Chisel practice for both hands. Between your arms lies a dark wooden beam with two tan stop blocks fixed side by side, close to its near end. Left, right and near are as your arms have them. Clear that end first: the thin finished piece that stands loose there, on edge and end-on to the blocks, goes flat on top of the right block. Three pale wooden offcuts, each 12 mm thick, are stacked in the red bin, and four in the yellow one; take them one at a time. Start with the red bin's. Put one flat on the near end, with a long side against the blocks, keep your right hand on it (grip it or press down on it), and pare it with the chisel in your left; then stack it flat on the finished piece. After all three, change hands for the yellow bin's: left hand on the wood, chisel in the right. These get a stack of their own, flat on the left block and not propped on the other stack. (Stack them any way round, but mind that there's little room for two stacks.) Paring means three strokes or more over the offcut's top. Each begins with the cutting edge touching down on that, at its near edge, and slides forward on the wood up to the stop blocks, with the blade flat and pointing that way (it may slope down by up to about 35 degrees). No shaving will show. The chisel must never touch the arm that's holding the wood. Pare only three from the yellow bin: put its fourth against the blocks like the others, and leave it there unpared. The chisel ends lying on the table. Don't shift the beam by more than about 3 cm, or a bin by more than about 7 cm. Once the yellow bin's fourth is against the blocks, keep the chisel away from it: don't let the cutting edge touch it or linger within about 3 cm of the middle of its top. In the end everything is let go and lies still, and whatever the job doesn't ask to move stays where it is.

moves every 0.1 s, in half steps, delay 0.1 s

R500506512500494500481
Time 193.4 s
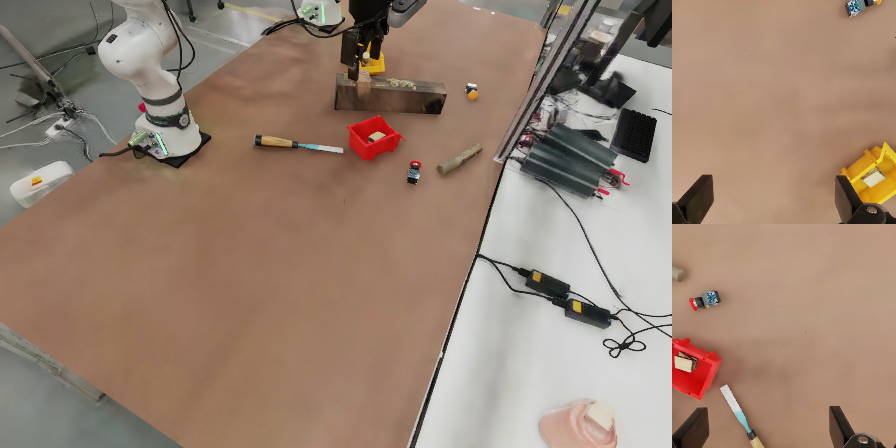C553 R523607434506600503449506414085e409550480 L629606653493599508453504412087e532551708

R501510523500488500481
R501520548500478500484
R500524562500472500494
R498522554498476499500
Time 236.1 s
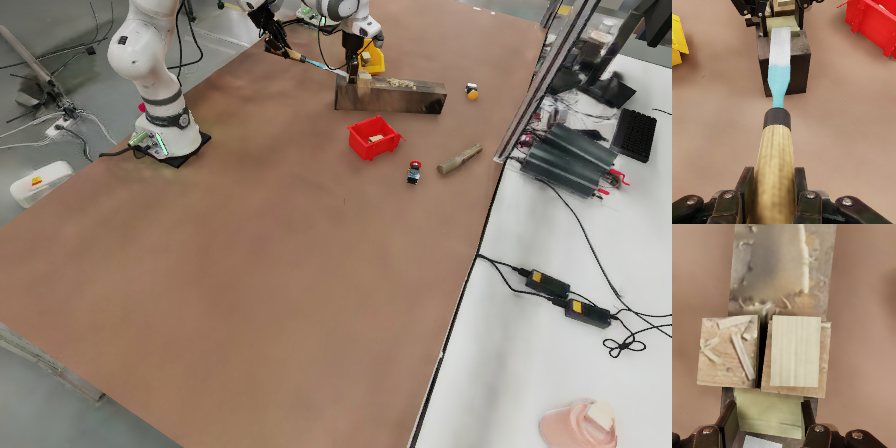C553 R526688559503600501514501401048e437566498 L473673566556583494489500401033e489570665

R506504501 L509500500
R506504501 L504500500
R506504501
R506504501
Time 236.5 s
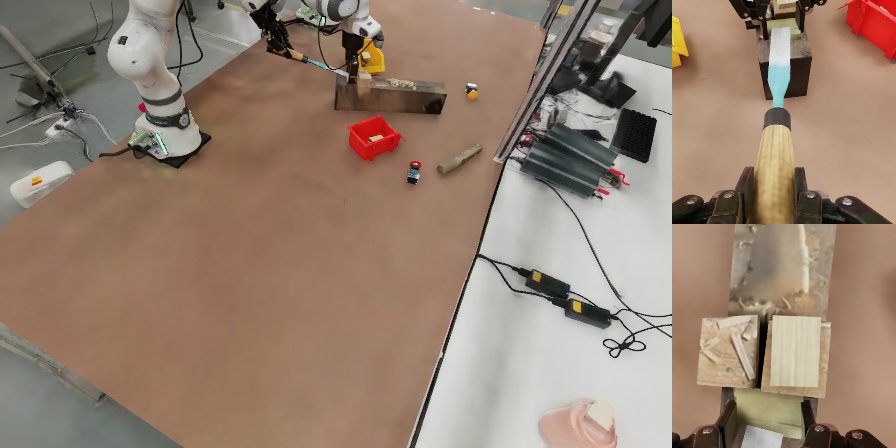C553 R526688559503600501514501401048e437566498 L474673566556583494489500401033e489570666

R506504501
R506504501
R506504501
R506504501
R506504501
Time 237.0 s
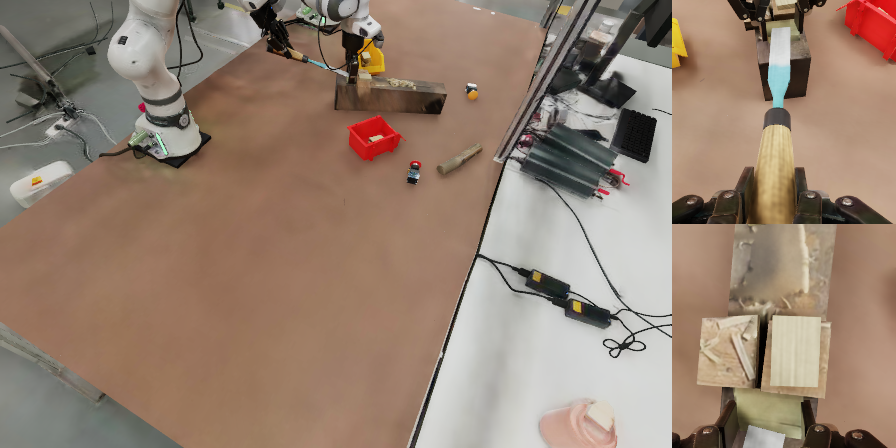C553 R526688559503600501514501401048e437566498 L474673566556583493488500401033e489571665

R506504501
R506504501
R506504501
R506504501
R504504502 L494506485498492499490
R502504501 L488512473499484497490
R502504501 L488516475503488499490
R502504501 L491516491
R502504501 L508506502
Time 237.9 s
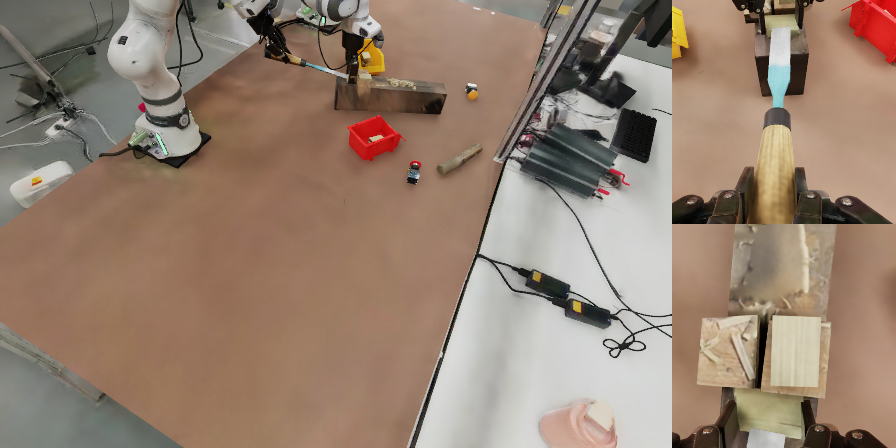C553 R526688559503600501514501401048e437566498 L472676562557582497495499400033e487575661

R502504501 L515504501
R502504501 L521510500
R502504501 L521510500
R502504501 L521508500
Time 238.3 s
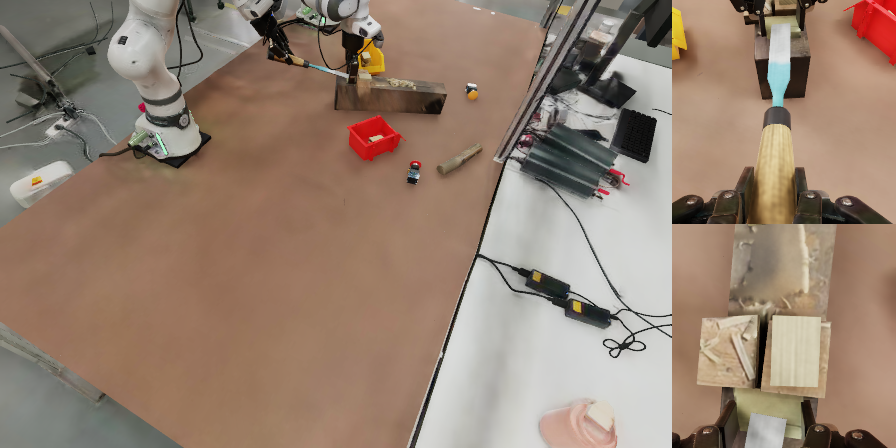C553 R526688559503600501514501401048e437566498 L476677562557582497496500400033e489575661

R502504501 L521506500
R502504501 L519504499
R502504501 L519504499
R502504501 L513490500
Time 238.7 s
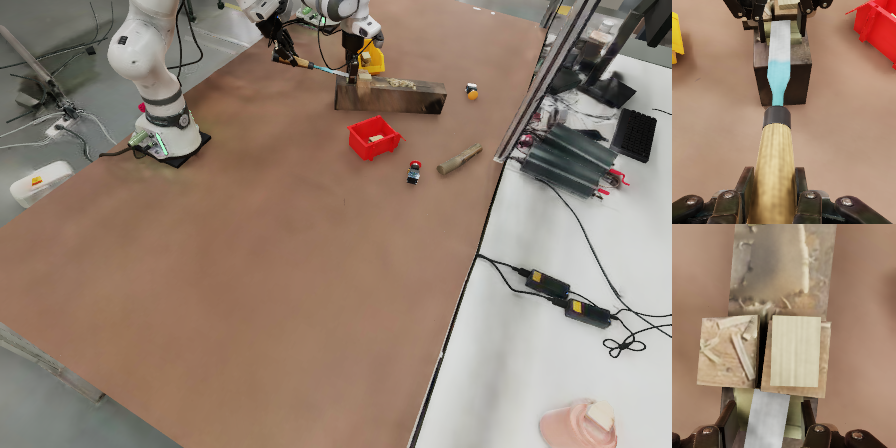C553 R526688559503600501514501401048e437566498 L479677562557582497495499400033e490573662

R502504501 L513478500
R502504501 L496474500
R502504501 L476478498
R502504501 L459490500
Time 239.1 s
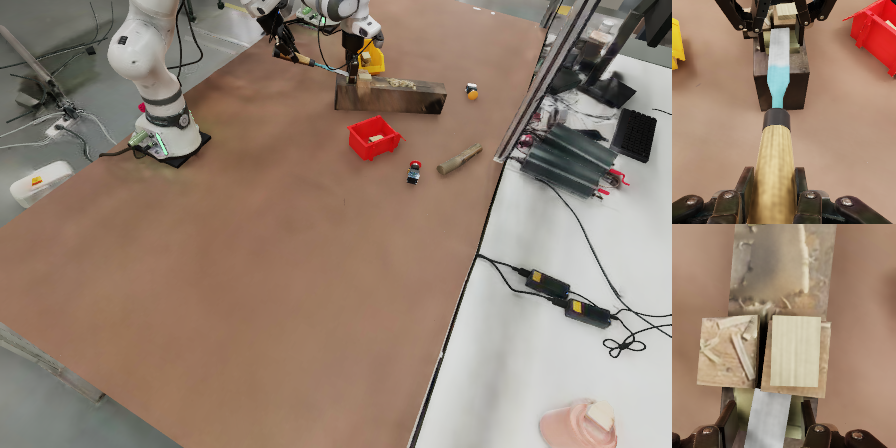C553 R526688559503600501514501401048e437566498 L477673562557582496495499400033e489573663

R502504501 L453496502
R502504501 L477508501
R502504501 L494516499
R502504501 L503518499
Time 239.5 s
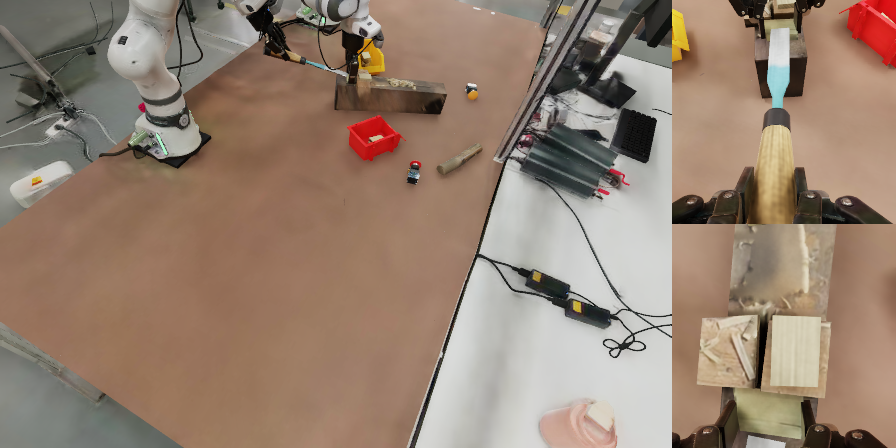C553 R526688559503600501514501401048e437566498 L472674562557582497495500400033e487575662

R502504501 L498514499
R502504501 L503510499
R502504501 L512510500
R502504501 L520512497
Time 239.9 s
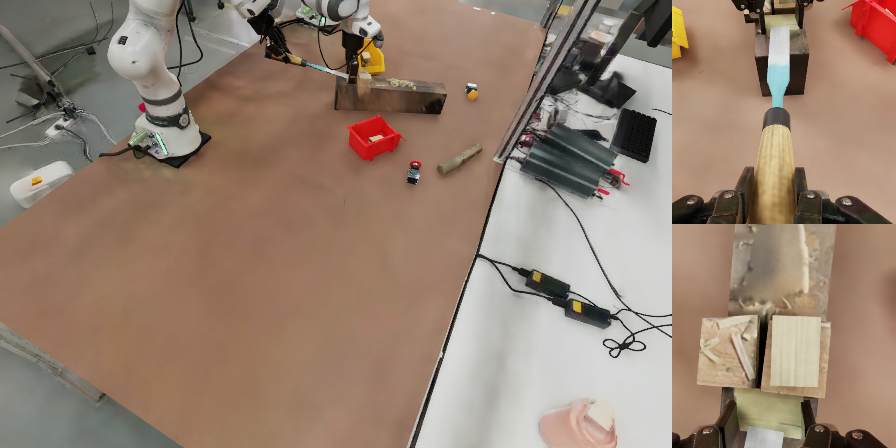C553 R526688559503600501514501401048e437566498 L473676562557582497495500400033e487575661

R502504501 L522510498
R502504501 L522506498
R502504501 L521504500
R502504501 L521504500
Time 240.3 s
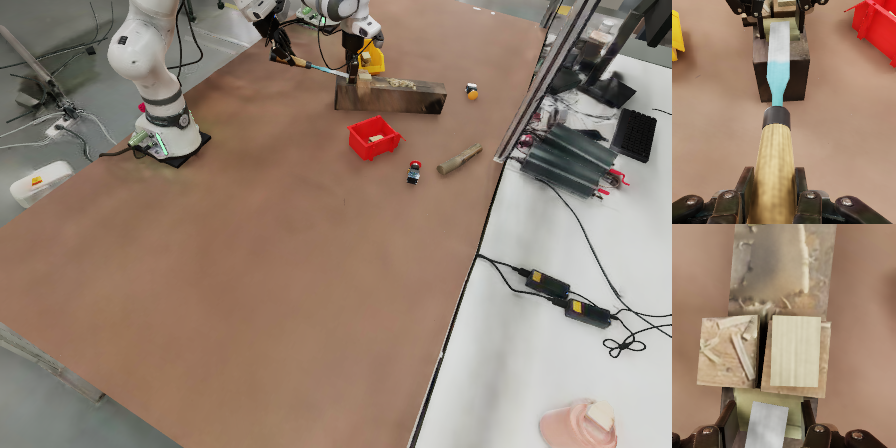C553 R526688559504600501514501401048e437566498 L478677562557582497496500400033e489575661

R502504501 L519506499
R502504501 L512492500
R502504501 L512478500
R502504501 L496472500
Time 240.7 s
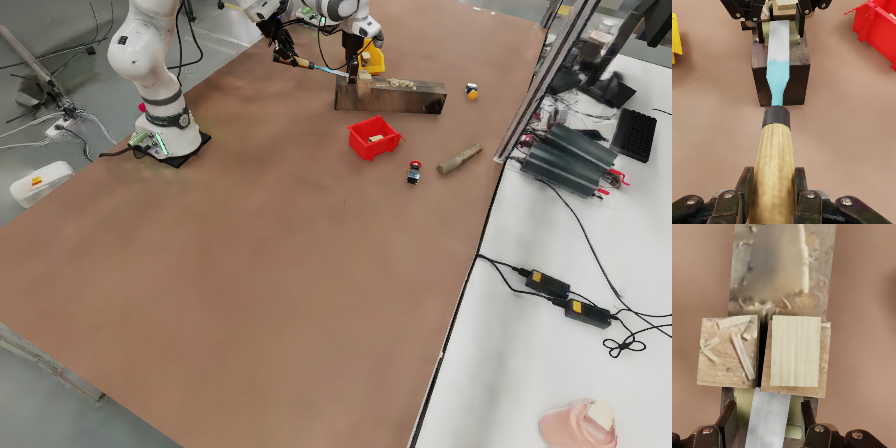C553 R526688559504600501514501401048e437566498 L479676561556582497495499400033e489574662

R502504501 L477476501
R502504501 L458490502
R502504501 L453498502
R502504501 L477508501
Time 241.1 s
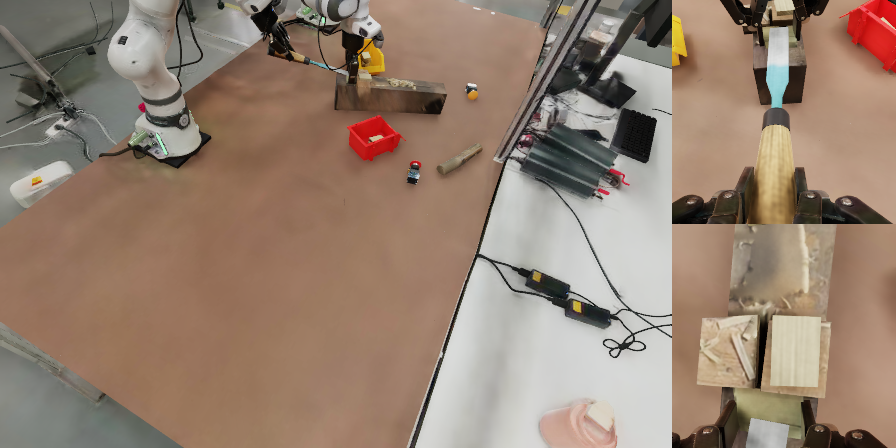C553 R526688559504600501514501401048e437566498 L472673562557582496495499400033e488574662

R502504501 L494516499
R502504501 L503516499
R502504501 L498516499
R502504501 L503510499
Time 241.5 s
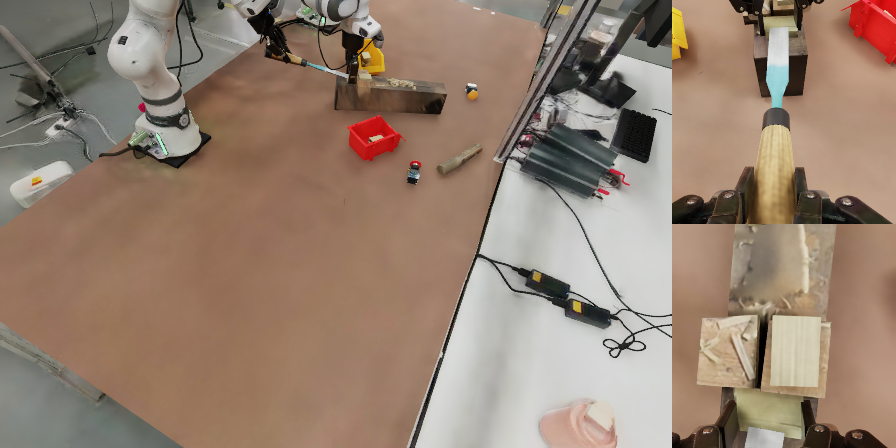C553 R526688559504600501514501401048e437566498 L472675562557582497495500400033e487575661

R502504501 L512510500
R502504501 L520510497
R502504501 L522510498
R502504501 L513504500
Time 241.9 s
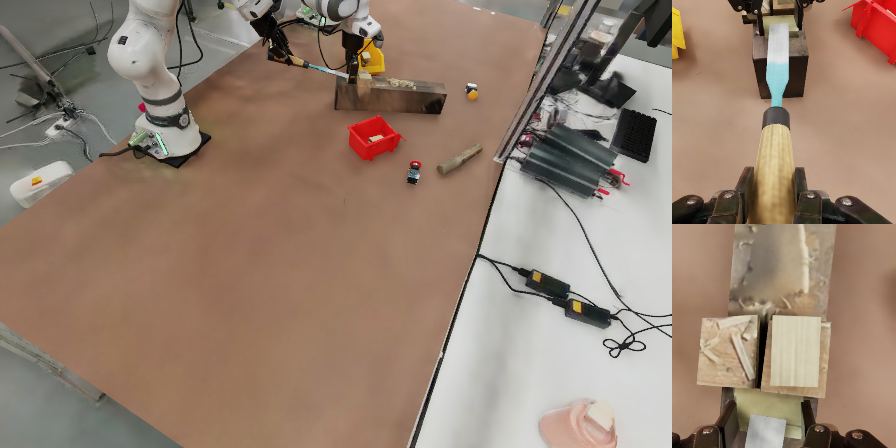C553 R526688559504600501514501401048e437566498 L476677561557582497496500400033e488575661

R502504501 L511502501
R502504501 L512502500
R502504501 L515504497
R502504501 L514506499
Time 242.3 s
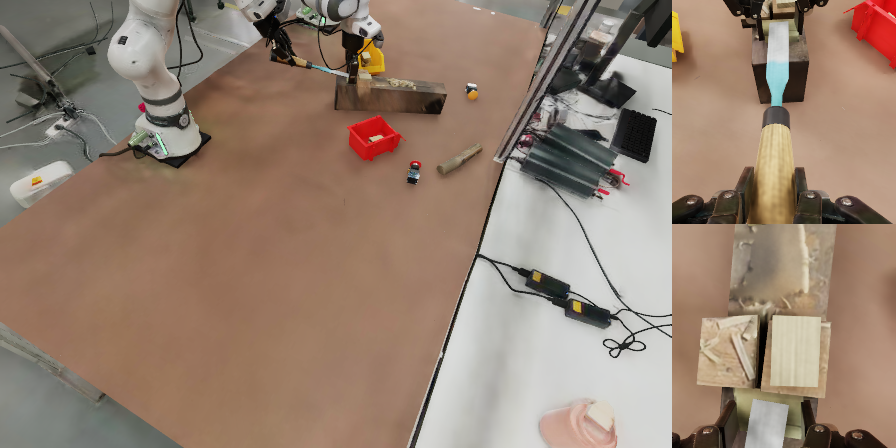C553 R526688559504600501514501401048e437566498 L478677561557582497496500400033e489575661

R502504501 L513504500
R502504501 L511502501
R502504501 L507500499
R502504501 L507502499
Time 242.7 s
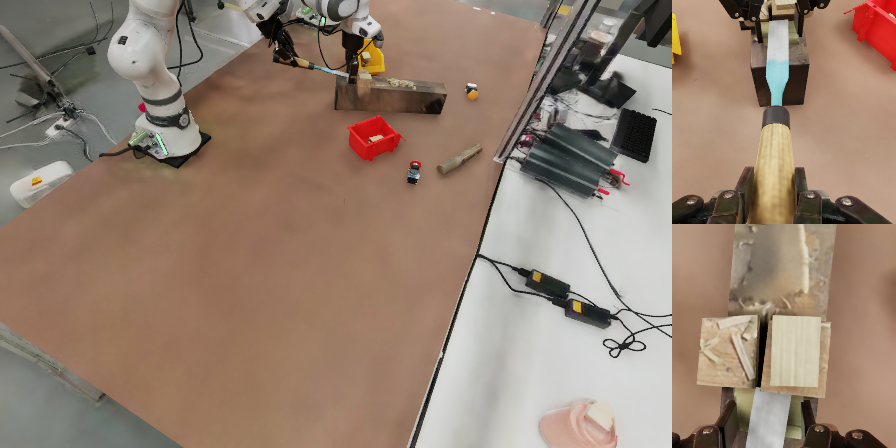C553 R526688559504600501514501401048e437566498 L479678561557582497495499400033e490574662

R502504501 L507502499
R502504501 L507502499
R502504501 L507502499
R502504501 L507502499
R502504501 L507502499
R502504501 L507502499
R502504501 L507502499
R502504501 L507502499
R502504501 L507502499
R502504501 L507502499
R502504501 L507502499
R502504501 L510490499
R502504501 L512478500
R502504501 L496470500
R502504501 L476472503
R502504501 L449484511501504498490
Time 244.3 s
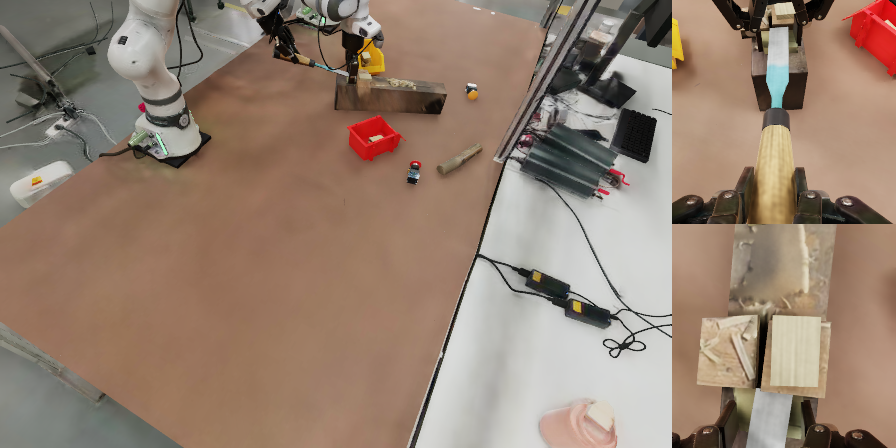C553 R526688559504600501514501401048e437566498 L477672561557582496494499400033e489573663

R502504501 L434492521500508500490
R496494500501498498490 L431494526500510500490
R489486499501496498490 L436490526500512500490
R483478498501494498490 L434490525500512500490
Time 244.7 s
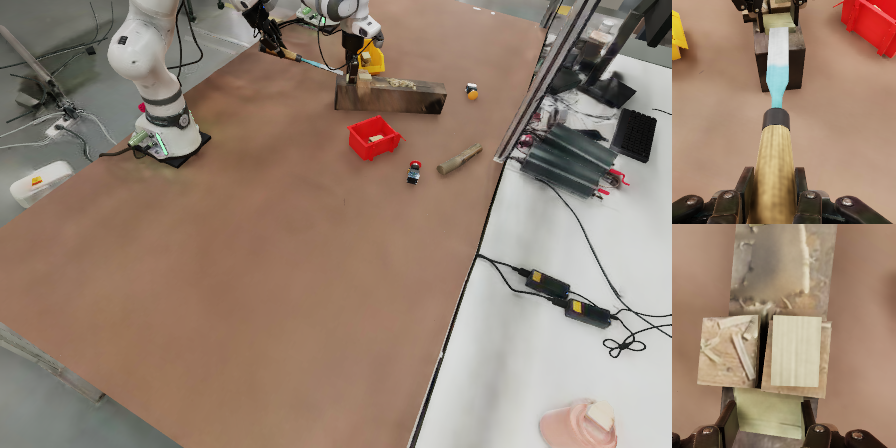C553 R526687559505600501516501401048e436565498 L465671565556582492487499401033e485572664

R485480499 L455494519500506500490
R490478497502482501490 L459494516501506498490
R492474493502466501490 L455492516502508501490
R494470490502462501490 L460494515500506500490
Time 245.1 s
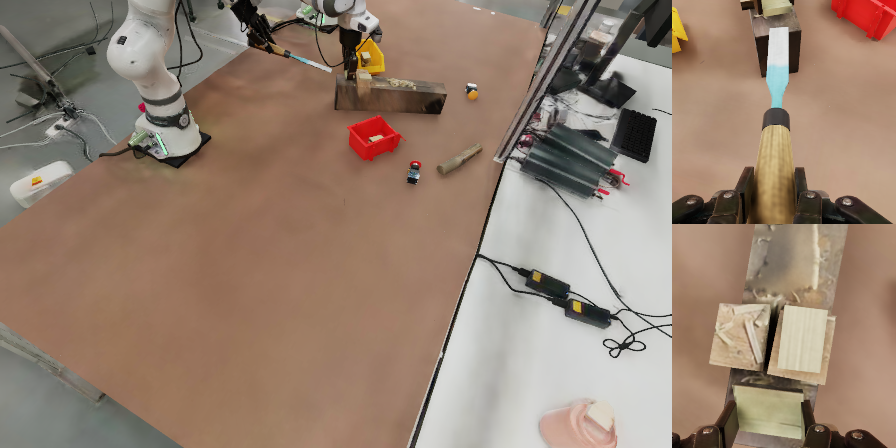C553 R524682559505600503533501406048e433562497 L453670569556582488481499402033e483571666

R496476491502462501490 L485496507
R500488496502460501490 L505500498
R504490493502460501490 L502502496
R506492494502462501490 L495502502
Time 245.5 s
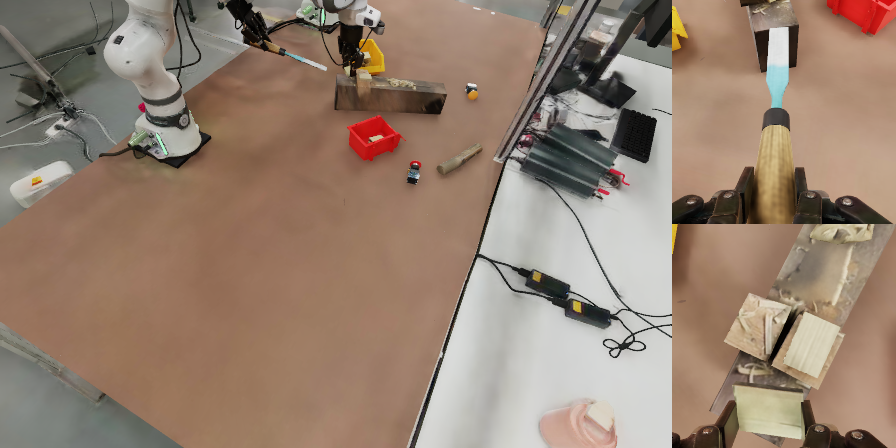C553 R525679557504600504556501417048e432561495 L453669569556582488481499402033e482571667

R505494496502462501490 L495502502
R506496497504462502490
R507494495504462502490
R509494496502460501490
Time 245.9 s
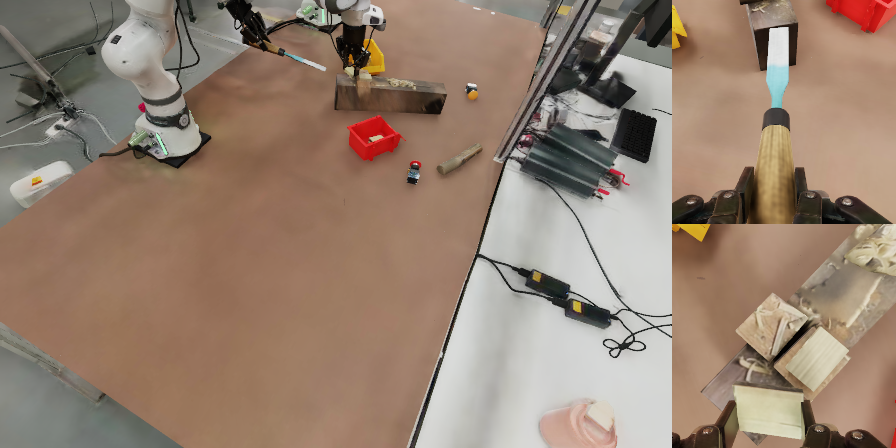C553 R527679556503600507577502436048e434562492 L453670570556582488481499402033e482571667

R509494496502460501490
R511496497502462501490
R514496496504462502490
R520496497502460501490
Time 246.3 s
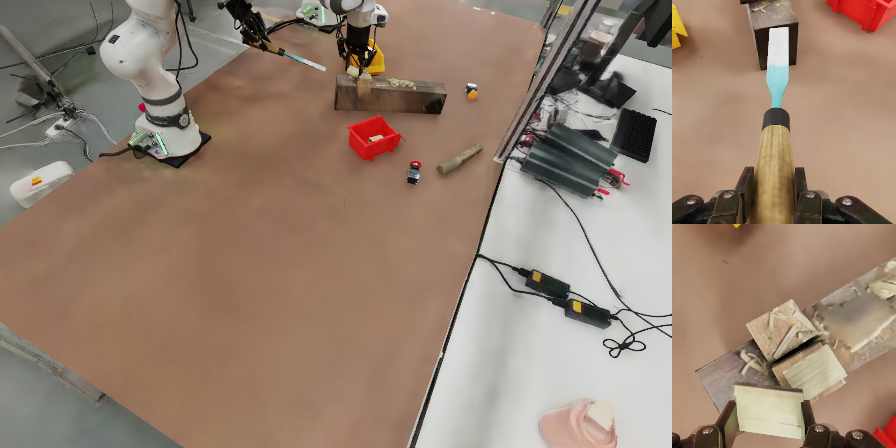C553 R530678555500600509594503465048e437565489 L453670570556582488481499402033e482571667

R522496501501460503490
R529496502501462503490
R529498502501462503490
R518498501502478501490
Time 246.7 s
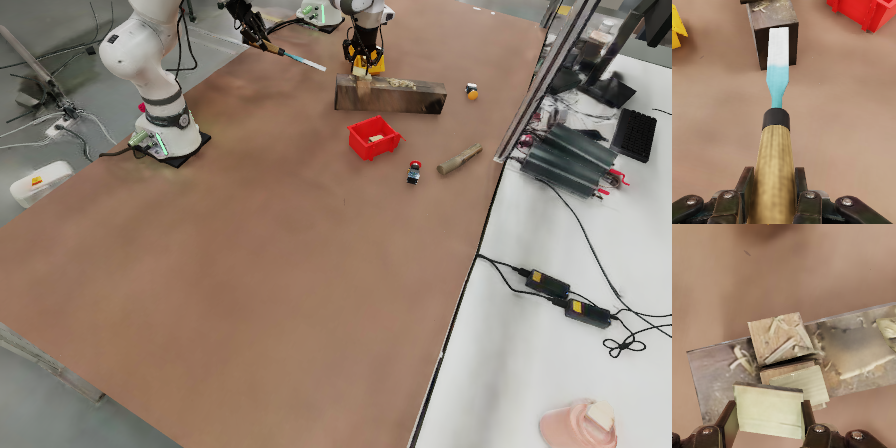C553 R535678555497600509599504490048e441569488 L453670570556582488481499402033e482571666

R512496502502482501490
R512496502502476501490
R517496502501476503490
R513500500501486503490
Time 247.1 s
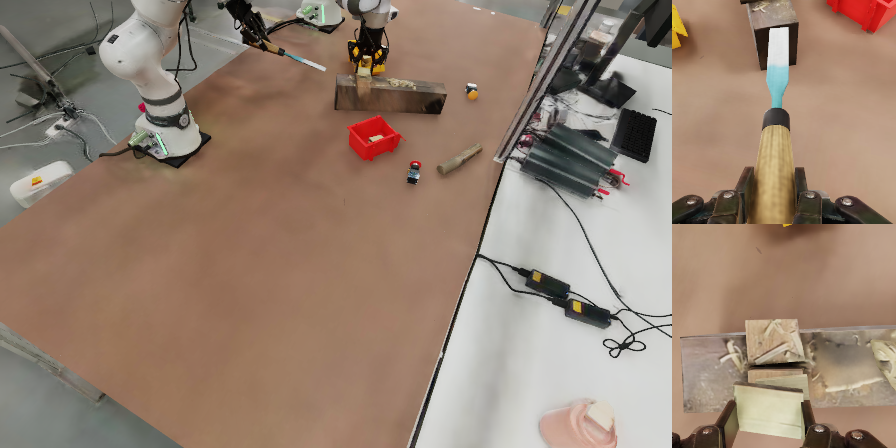C553 R539678555495599510600505506048e445572487 L453670570556582488481499402033e482571666

R508502502500490500490
R504506502500490500490
R505508503500490500490
R504508502
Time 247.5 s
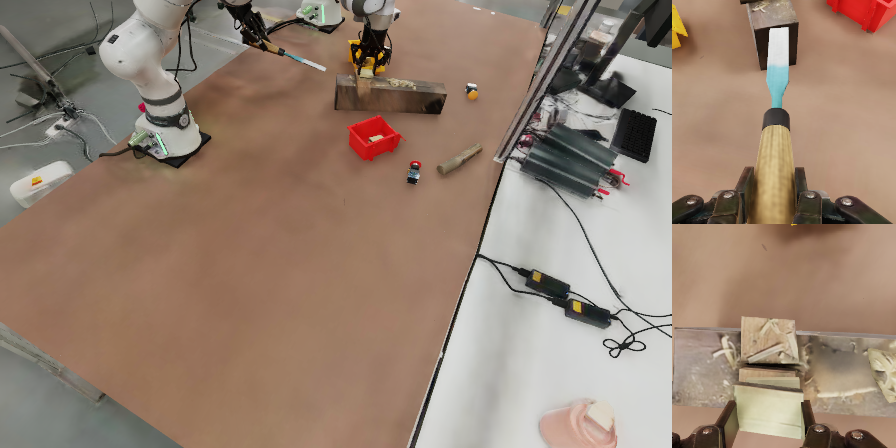C553 R540680555495599509599504512048e447574487 L453670570556582488481499402033e482571666

R500504500
hold
hold
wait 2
R500496500500500500520
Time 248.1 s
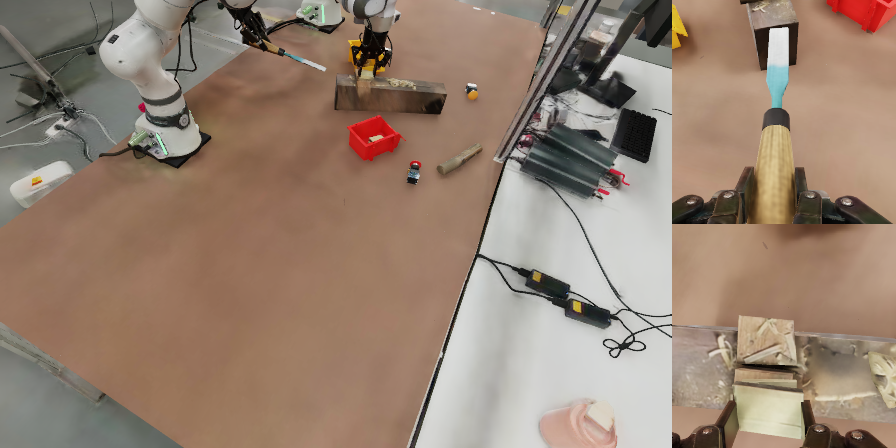C553 R540680555495599509599504513048e447575487 L453670570556582488481499402033e482571666

R500494500500500500520
R498490499499500502520
R497488501499500502513
R499468497
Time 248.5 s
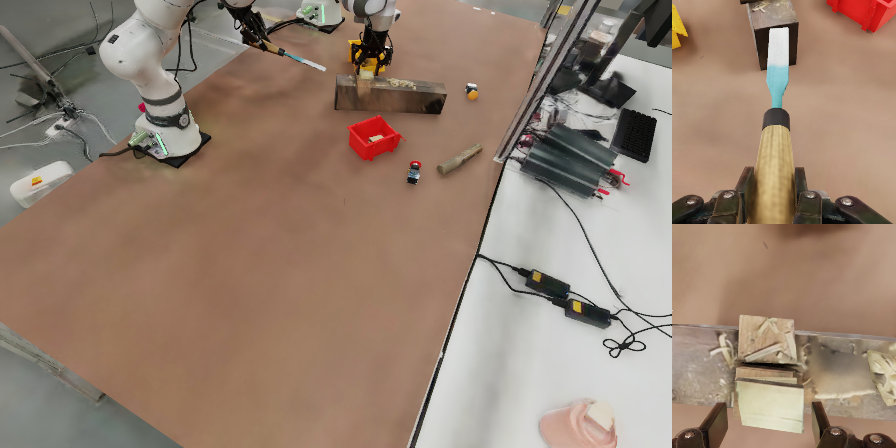C553 R540679555494599508599505513068e447574487 L453670570556582488481499402033e482571666

R501450494502498501500
R503468465502488501500
R508502440501480498500
R510528428501478498500
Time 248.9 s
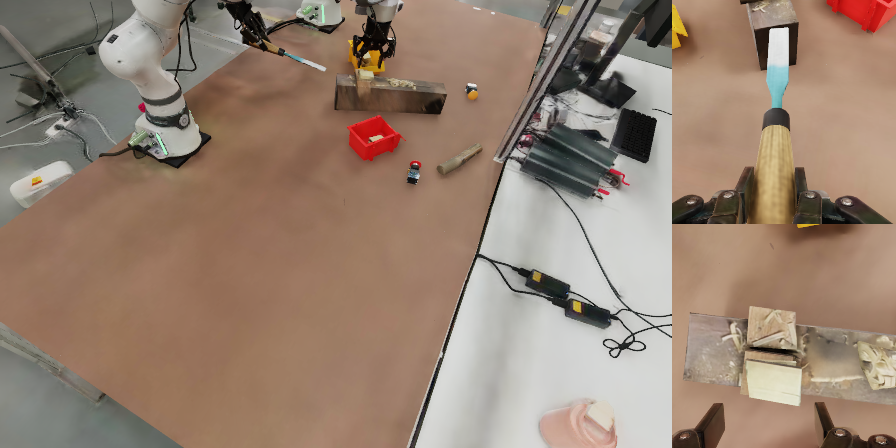C553 R541673549494599508598504520068e445572486 L453670570556582488481499402033e482571666

R507516458501486498500
R506512464500486500500
R507520454501482498500
R512530429503480499500
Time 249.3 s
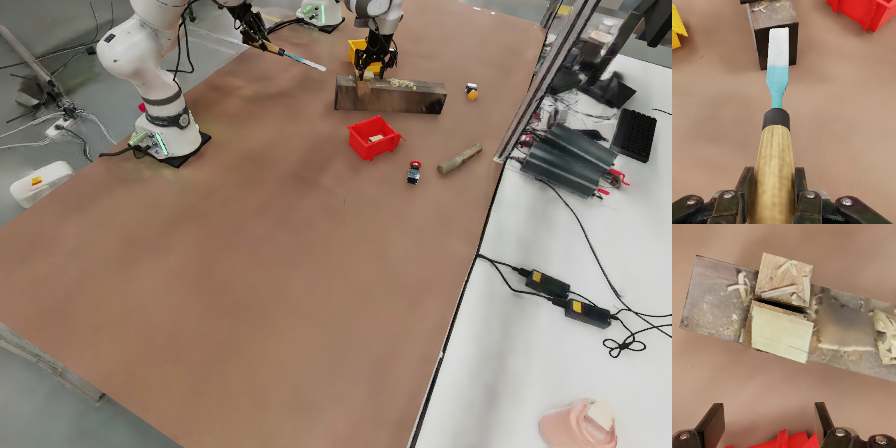C553 R543678536494600507594503534068e445573480 L453670570556582488481499402033e482571666

R508520452503486499500
R507516463501486498500
R508518456499480497500
R512528432501480498500
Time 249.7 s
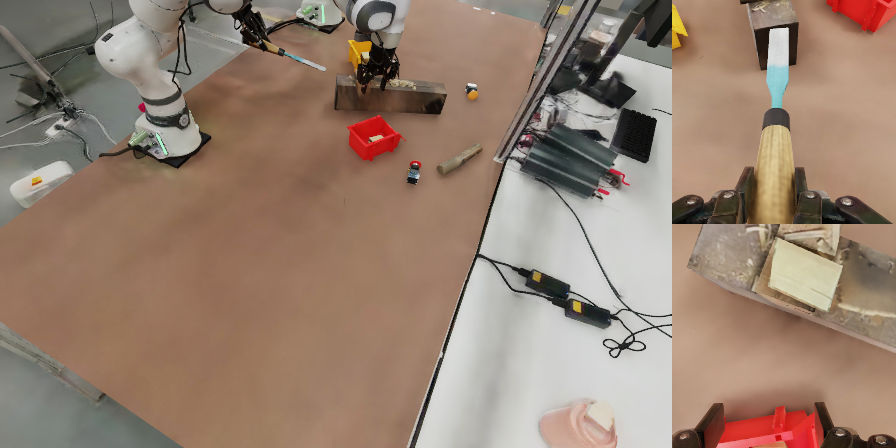C553 R544682525494600507589502546068e445574475 L453670570556582488481499402033e482571666

R509522450503486499500
R509518462501486498500
R507516463501484498500
R509520450501484498500
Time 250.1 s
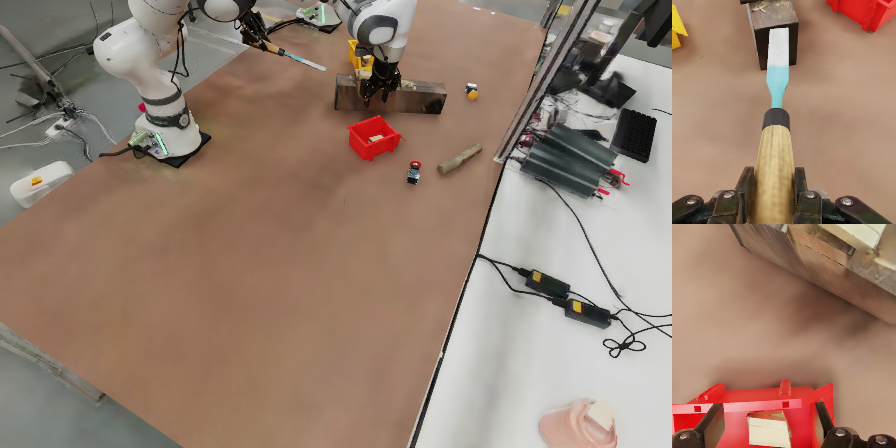C553 R546686517494600506584502554068e445576471 L453670570556582488481499402033e482571666

R508520456503488499500
R504512475501490498500
R505506482500492500500
R506506481500494500500
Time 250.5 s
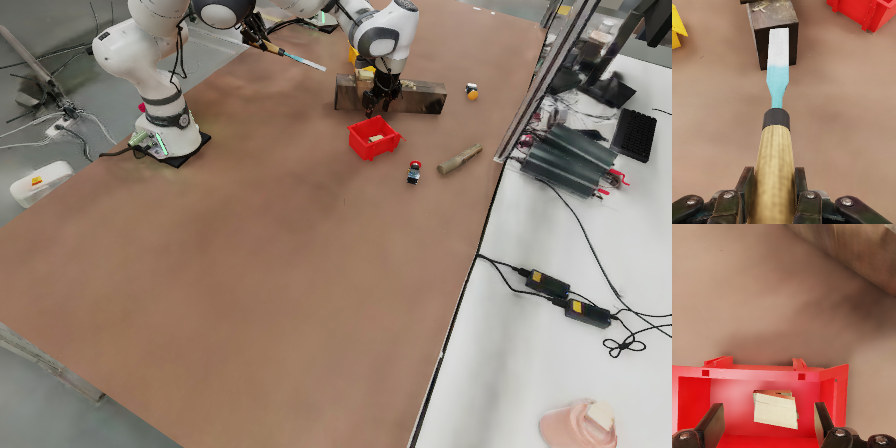C553 R547689510494600507580501560068e446577468 L453670570556582488481499402033e482571666

R505508482500494500500
R502508488
R502506488501496498500
R502506488501494498500
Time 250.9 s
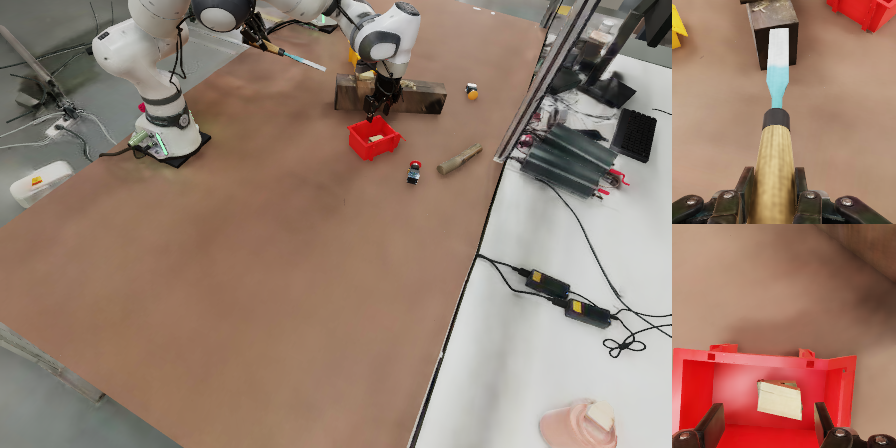C553 R548690506494600506577501563068e446578467 L453670570556582488481499402033e482571666

R503506486
R502506492
hold
hold
